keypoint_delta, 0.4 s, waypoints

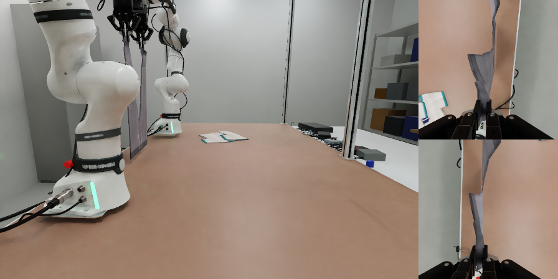R -346 -203 1045, 2 100 0, 100 -2 3, 12. L -347 -209 1277, 3 100 -2, -100 3 -3, 11. Camera 340, 0 21 98, 100 0 0

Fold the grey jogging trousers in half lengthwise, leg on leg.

R457497493507500503484501501 L464502500503499507481501505
